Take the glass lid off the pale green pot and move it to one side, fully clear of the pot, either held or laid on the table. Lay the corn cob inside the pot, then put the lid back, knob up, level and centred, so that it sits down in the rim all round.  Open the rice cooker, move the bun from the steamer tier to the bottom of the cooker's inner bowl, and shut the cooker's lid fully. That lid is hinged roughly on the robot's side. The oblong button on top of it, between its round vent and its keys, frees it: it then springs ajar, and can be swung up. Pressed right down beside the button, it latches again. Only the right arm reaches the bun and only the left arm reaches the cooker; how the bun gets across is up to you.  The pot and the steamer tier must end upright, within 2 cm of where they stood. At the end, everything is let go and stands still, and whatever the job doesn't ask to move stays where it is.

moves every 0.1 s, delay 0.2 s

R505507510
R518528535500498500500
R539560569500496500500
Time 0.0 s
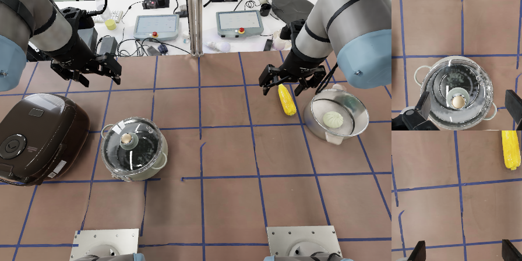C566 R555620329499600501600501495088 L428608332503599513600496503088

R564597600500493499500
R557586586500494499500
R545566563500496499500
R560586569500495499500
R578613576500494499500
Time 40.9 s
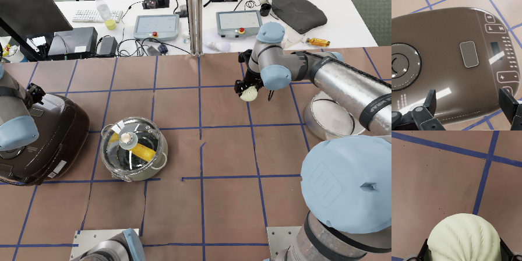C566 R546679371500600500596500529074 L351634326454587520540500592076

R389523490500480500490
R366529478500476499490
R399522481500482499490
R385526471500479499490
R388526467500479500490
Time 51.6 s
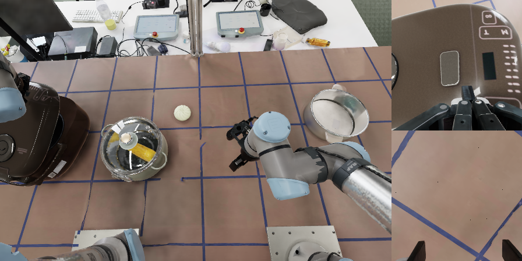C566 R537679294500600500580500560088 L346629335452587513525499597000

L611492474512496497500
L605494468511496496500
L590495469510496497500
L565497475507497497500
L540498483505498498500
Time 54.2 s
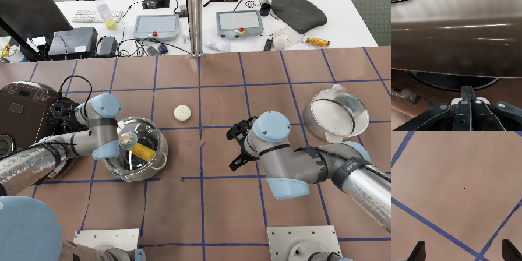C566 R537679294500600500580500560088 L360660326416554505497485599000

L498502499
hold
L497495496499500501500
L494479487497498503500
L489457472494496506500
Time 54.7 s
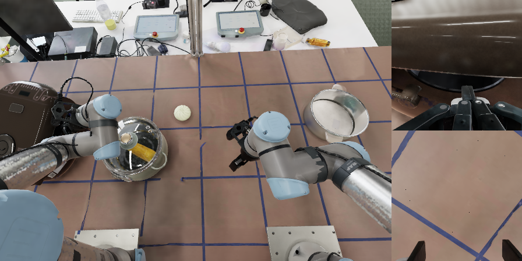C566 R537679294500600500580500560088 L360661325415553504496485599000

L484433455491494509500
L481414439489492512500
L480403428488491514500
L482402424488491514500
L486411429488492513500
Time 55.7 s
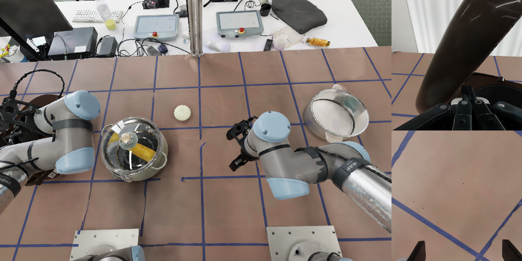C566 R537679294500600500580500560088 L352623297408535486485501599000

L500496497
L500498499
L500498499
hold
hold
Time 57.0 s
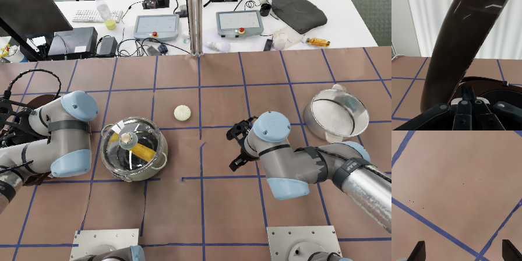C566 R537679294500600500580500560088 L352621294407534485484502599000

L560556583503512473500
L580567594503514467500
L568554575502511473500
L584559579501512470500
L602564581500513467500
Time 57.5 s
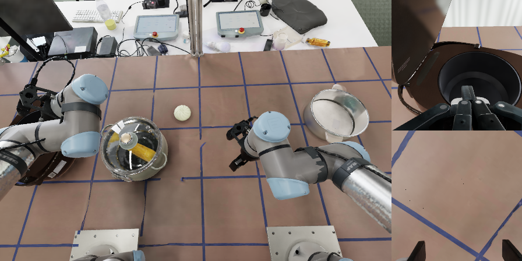C566 R537679294500600500580500560088 L363633312415552494494501600000

L585551564500510474500
L605557568499511470500
L580542548499508478500
L602548552498510473500
L624553553496511469500
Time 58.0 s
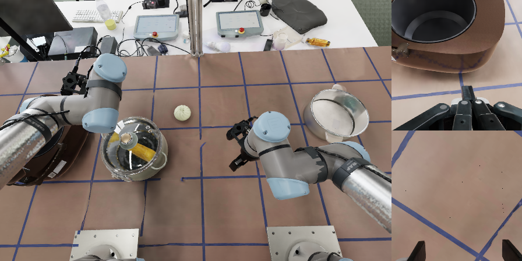C566 R537679294500600500580500560088 L392652337437578505508500600000

L604543542497509474500
L621546540495509471500
L631546535494509470500
L605536526495507476500
L613535522494507475500
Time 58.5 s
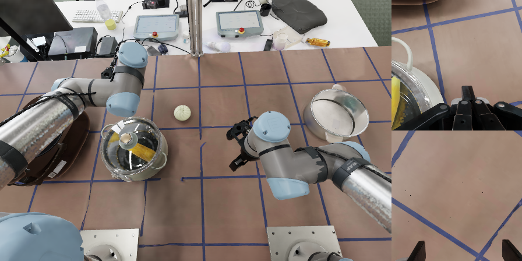C566 R537679294500600500580500560088 L424666352463592507518499598000

L612532517494507476500
L612530513493507477500
L601526509494506479500
L579520505495505484500
L552513502496503489500
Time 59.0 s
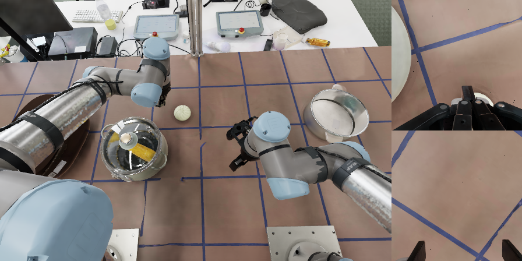C566 R537679294500600500580500560088 L458676359488599504525499597000

L531508500497502494500
L516504500498501497500
L508503499
L504502500
L503502500
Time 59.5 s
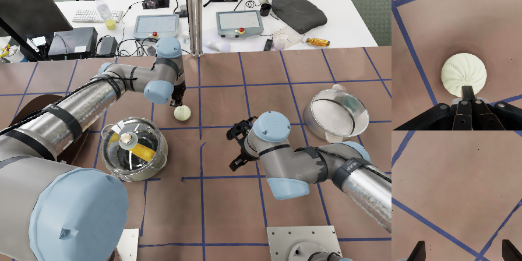C566 R537679294500600500580500560088 L473680359500600500529500596000

L502501500
hold
hold
hold
hold
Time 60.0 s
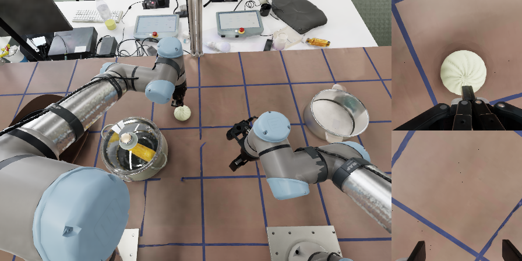C566 R537679294500600500580500560088 L474680359500600499529501596000

hold
L497505500501500500540
L494511501501500500540
L492516502501500500540
L490520502500500500540
L490522502500500500540
L490523502500500500540
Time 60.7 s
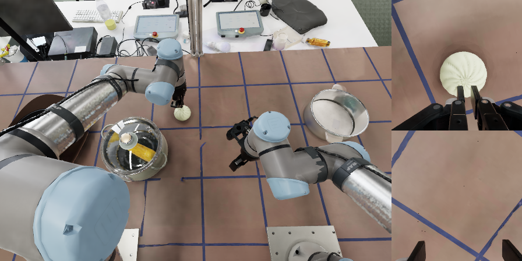C566 R537679294500600500580500560088 L474682360500600500529500596019

L490522502500500500540
L492523502500500500540
L494523502500500500539
L496524501500500500527
L497525501500500500513
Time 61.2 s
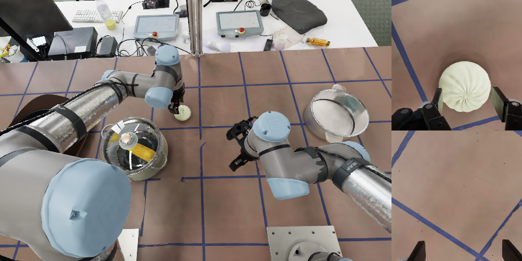C566 R537679294500600500580500560088 L471688360500600500529500596061

L497525500500500500508
L498525500
L498524500
L498518500
L498516500
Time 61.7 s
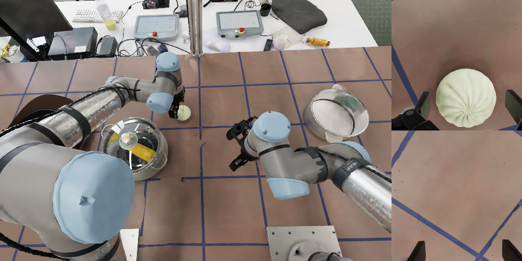C566 R537679294500600500580500560088 L470696361500600500528500596088

L499515500
L499512500
L499509500
L499506499
L499503499500500500460
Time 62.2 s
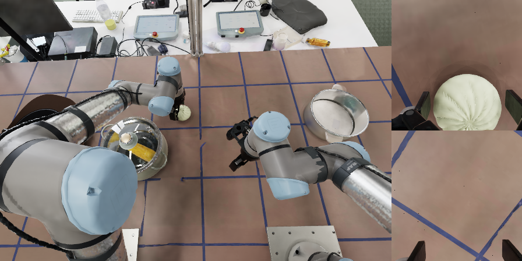C566 R537679294500600500580500560088 L470700361500600500528500596088

L499502499500500500460
L499500500500500500460
hold
L500499500500500500460
L500499500500500500460
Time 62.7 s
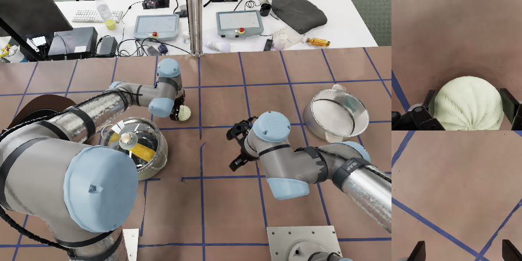C566 R537679294500600500580500560088 L470702361500600500528500596075

L500499500500500500460
L500499500500500500460
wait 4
L501493500
L501487500
L501482501
L500478501
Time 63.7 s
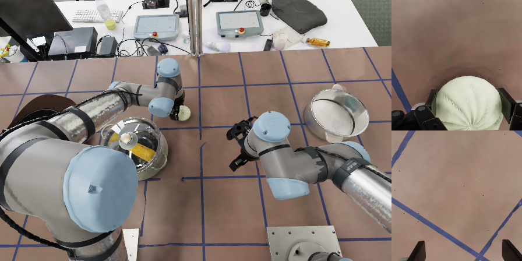C566 R537679294500600500580500560088 L470701360500600500528500596072

L500476501
L500477501
L500482500
L501488500
L501493500
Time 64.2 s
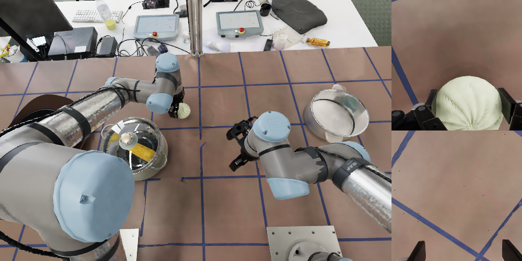C566 R537679294500600500580500560088 L470695360500600500528500596072

L501496500
L501498501
hold
hold
hold
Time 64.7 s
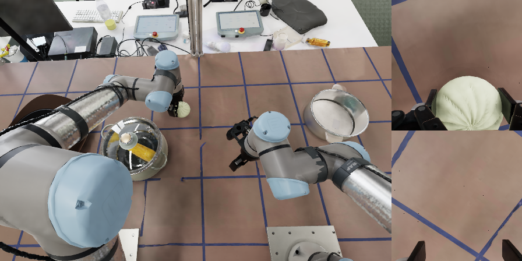C566 R537679294500600500580500560088 L470693360500600500528500596072

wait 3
L495500501
L483495504502502500490
L464488509505504501490
L440479513509507502490
L416469515513509504490
L394461515516511506490
L374453510519513509490
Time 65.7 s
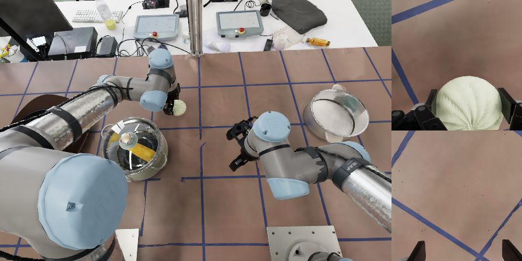C566 R537679294500600500580500560088 L463690363500600504531496595072

L398462506515510508490
L387458498516511511490
L378454489516512515490
L401463489513509513490
L389458479513510516490
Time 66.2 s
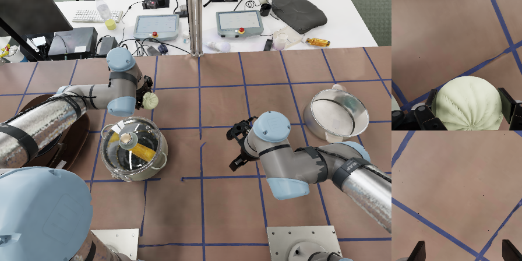C566 R537679294500600500580500560088 L430678366494598521543484589072

L381454468513510520490
L405463472510508517490
L397459461510508520490
L395457451508508523490
L391455440507507526490
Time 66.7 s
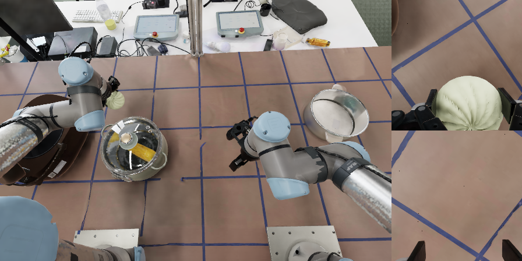C566 R537679294500600500580500560088 L397665360481591536555480581072

L415464450505505521490
L420466446504504522490
L429468445503503521490
L434470444502503521490
L444474448501502519490
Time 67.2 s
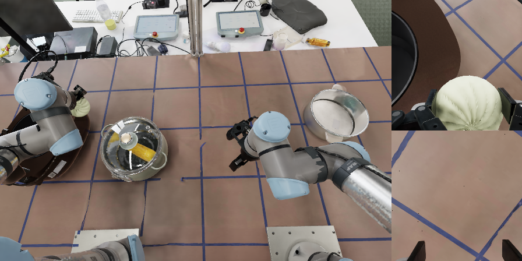C566 R537679294500600500580500560088 L368653346463582544564488576072

L458480458500502515490
L473488472499501510490
L484493483499500506490
L492497491499500503490
L496499495
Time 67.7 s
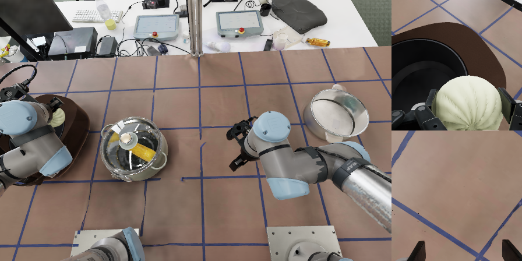C566 R537679294500600500580500560088 L353646332451574546567498574072

L498499497
L499500498
hold
hold
hold
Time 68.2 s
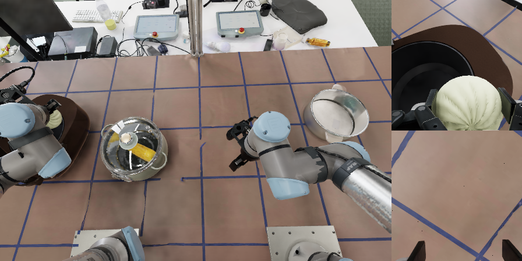C566 R537679294500600500580500560088 L352645331449573546567500574072

hold
L494504501501500500490
L480513501503498502490
L462527501504497504490
L444540497506495506490
L435547492507494508490
L435547487507494508490
L447539486505495507490
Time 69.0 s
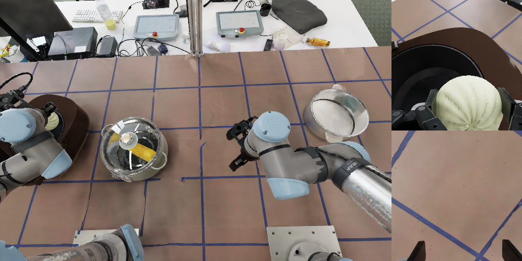C566 R537679294500600500580500560088 L344651331446570547565500576072

L464527489504496505490
L479517493502498503490
L489509496
L495505498
L498503499
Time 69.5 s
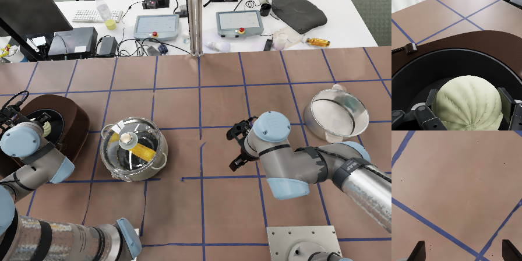C566 R537679294500600500580500560088 L329661327439564547561500579072

L499502500
hold
hold
hold
hold
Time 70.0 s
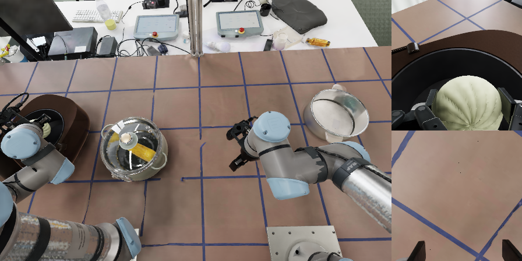C566 R537679294500600500580500560088 L328662327439563547561500579072

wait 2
L498505501
L496510502501500502490
L493515502
L491518503502501503490
L492516502502501502490
L493518502502501502490
L493519502502501503490
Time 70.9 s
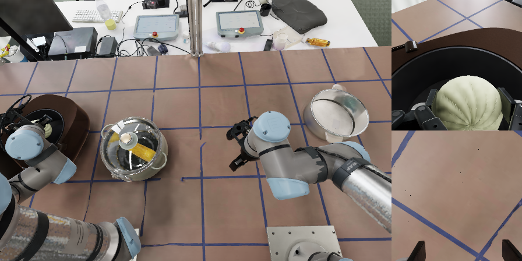C566 R537679294500600500580500560088 L327665328438562548561500579072

L492520502502501503490
L491521502503501503490
L493518501502500503490
L492518501501501501490
L492519501499501499490
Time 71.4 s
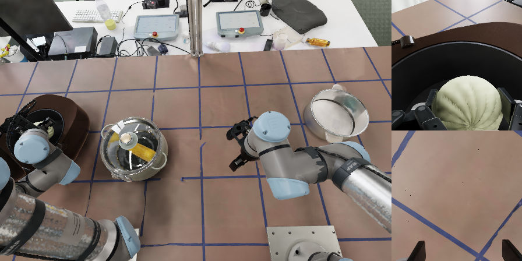C566 R537679294500600500580500560088 L324671329437559550562500578072

L491520501498501498490
L490521502497502497490
L489521502497502496490
L489522501497502496490
L489523501497502496490
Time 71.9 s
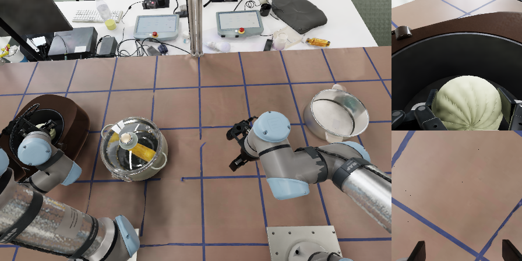C566 R537679294500600500580500560088 L322676329438560550563500577072

L491519501497502497490
L493514501498501498490
L496509500
L497505500499500499516
L499502500500500499516
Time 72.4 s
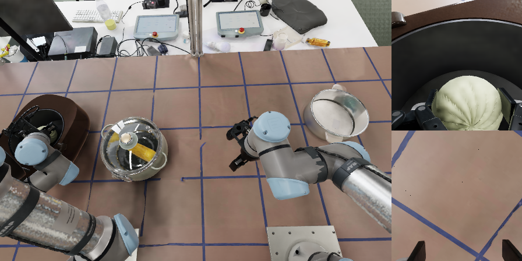C566 R537679294500600500580500560088 L319682329441564550565500576072

L499501500500500500516
L499500500500500500516
L500500500500500500515
hold
hold
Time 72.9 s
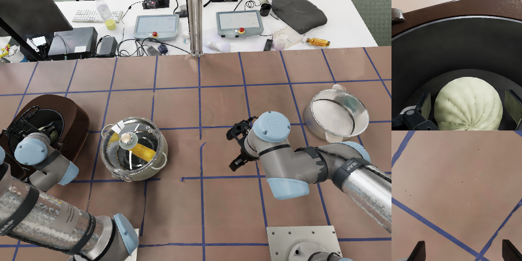C566 R537679294500600500580500560088 L319683329442564550565500576088

hold
hold
hold
hold
hold
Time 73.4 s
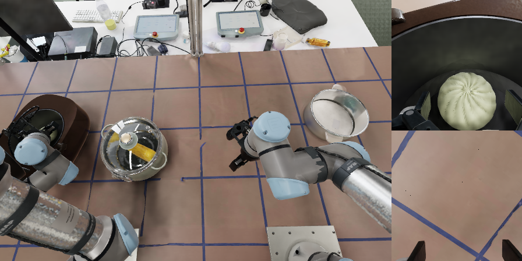C566 R537679294500600500580500560088 L319683329442564550565500576088

L502494499501499501500
L505489499502499502500
L507484499503498503500
L509480498503498503500
L510479498503498504500
L511478498503498504500
L511477498503498504500
L509481498503498503500
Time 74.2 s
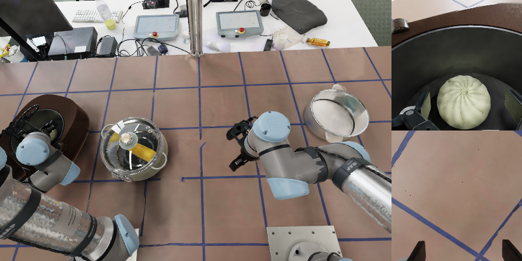C566 R537679294500600500580500560088 L321679329439562550564500577088

L509480498502499502460
L509480498500499500460
L509479497499499499460
L510479497498499498490
L508483497498499498468
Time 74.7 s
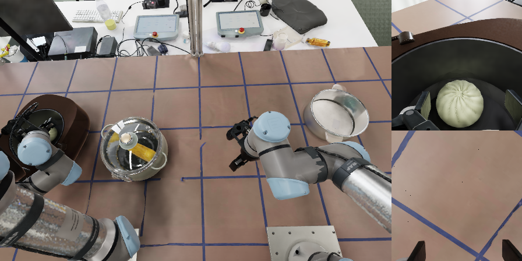C566 R537679294500600500580500560088 L324672329437559551562500578082

L508483497498499497460
L508482497498499497460
L509481497498499497460
L509479497498499497460
L507482498498499498467
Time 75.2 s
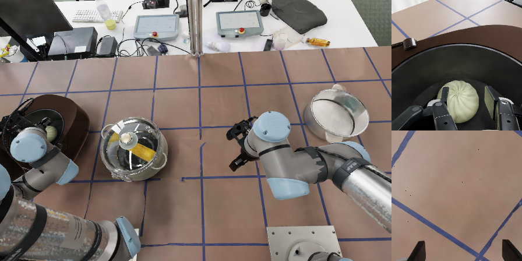C566 R537679294500600500580500560088 L326667328438561549562500579040

L505487498499499498481
L503492499499500499493
L502496499500500499494
L501498500
hold
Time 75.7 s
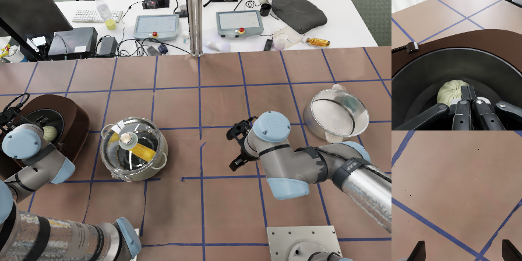C566 R537679294500600500580500560088 L328662327439563547561500579001

hold
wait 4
L501499500498500500500
L504498500497500500500
L507497500494500499500
L511494499492500499500
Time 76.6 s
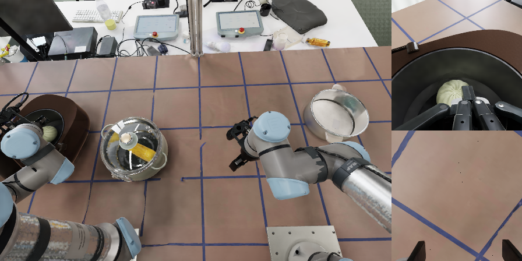C566 R537679294500600500580500560088 L328662327439564547561500579000

L515492498489500499500
L519489496487500498500
L522486494485500499500
L526483491483501499500
L530479487481501499500
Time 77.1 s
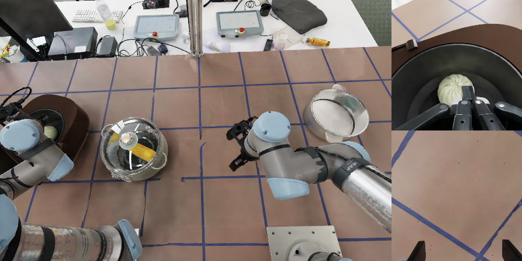C566 R537679294500600500580500560088 L331661327440568542561505579000

L533474483479502500500
L536469479478502500500
L539464474477503501500
L541459468476504502500
L542455463475504503500
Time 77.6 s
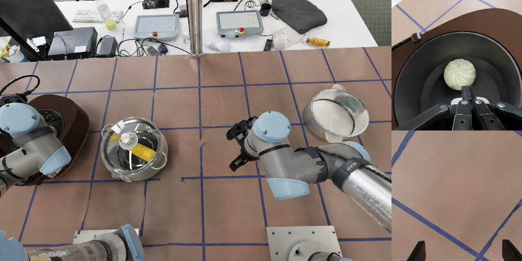C566 R537679294500600500580500560088 L341654322441576527562521576000

L542450458474505505500
L542447453474506506500
L541443449474506507500
L540440446474507507500
L537439443475508508500
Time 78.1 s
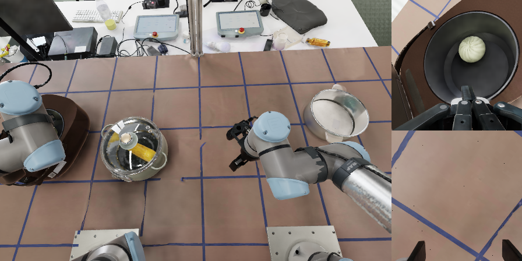C566 R537679294500600500580500560088 L353641311439579509564542565000

L534438442476508508500
L531439441477508509500
L528440442478509509500
L525443444480509509500
L521446447482508509500
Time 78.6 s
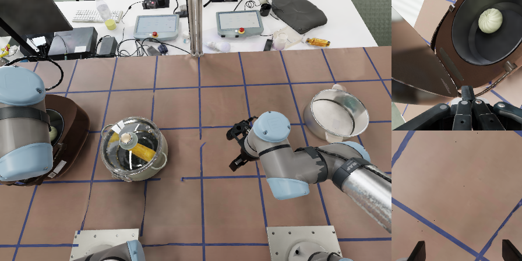C566 R537679294500600500580500560088 L364623294433574494564561546000

L518451452484508508500
L515456457486507508500
L512463463488506506500
L509470471490505505500
L506479479493504504500
